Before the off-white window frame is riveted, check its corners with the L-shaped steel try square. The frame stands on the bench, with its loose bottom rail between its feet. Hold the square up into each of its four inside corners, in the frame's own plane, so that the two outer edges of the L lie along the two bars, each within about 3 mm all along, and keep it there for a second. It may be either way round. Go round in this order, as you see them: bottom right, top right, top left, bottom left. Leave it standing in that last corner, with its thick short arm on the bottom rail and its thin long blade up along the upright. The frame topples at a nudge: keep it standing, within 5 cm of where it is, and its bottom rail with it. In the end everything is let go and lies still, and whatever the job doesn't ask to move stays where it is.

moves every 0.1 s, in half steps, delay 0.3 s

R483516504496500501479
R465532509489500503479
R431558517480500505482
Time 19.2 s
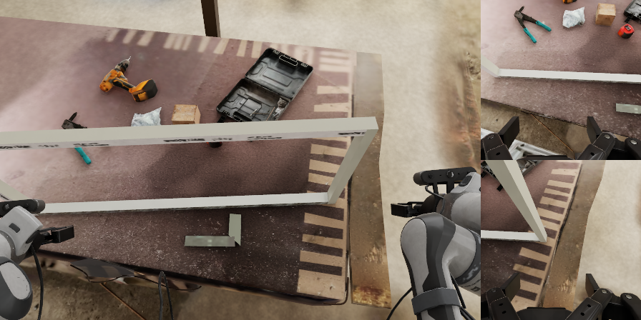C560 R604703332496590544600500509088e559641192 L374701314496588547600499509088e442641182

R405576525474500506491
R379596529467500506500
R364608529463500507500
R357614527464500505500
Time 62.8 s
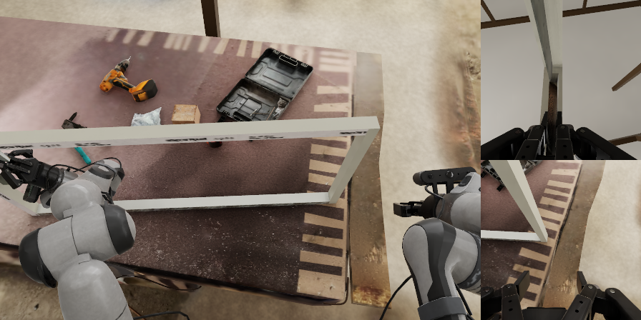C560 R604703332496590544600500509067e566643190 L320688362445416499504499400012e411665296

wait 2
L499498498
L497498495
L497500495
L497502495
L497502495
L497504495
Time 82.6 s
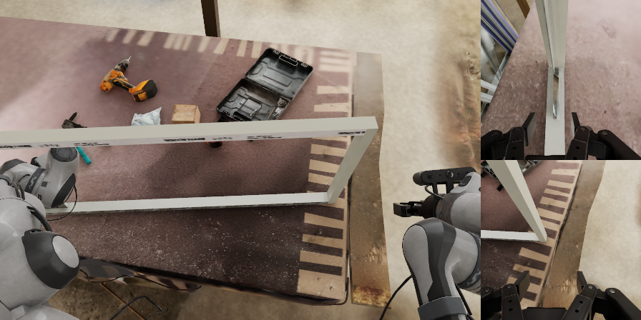C560 R604703332496590544600500509067e566643190 L325769364450587498496500600051e395649273

hold
hold
hold
hold
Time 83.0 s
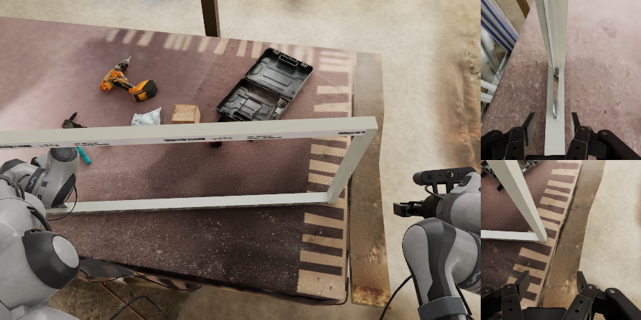C560 R604703332496590544600500509067e566643190 L325769364450587498496500600051e395649273

hold
hold
hold
hold
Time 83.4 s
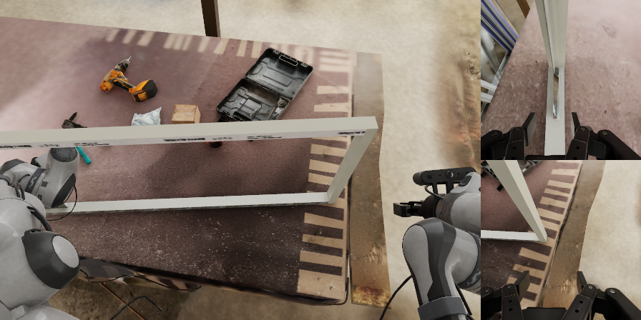C560 R604703332496590544600500509067e566643190 L325770364450587498496500600051e395649273

done
